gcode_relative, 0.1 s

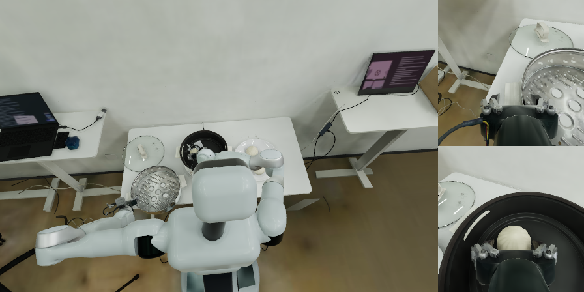R 605 73 96, 60 24 -76, 37 -93 0, 90. L 358 484 48, 67 17 -72, 25 -97 0, 72. Camera -189 -23 1461, 52 -4 -86, -9 -100 -2

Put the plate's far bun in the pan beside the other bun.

T1 G91 G1 X0.1 Y-0.4 Z1.8 A0.0 B0.0 C0.0 S90.2
T2 G91 G1 X0.0 Y0.0 Z0.0 A0.0 B0.0 C0.0 S72.0
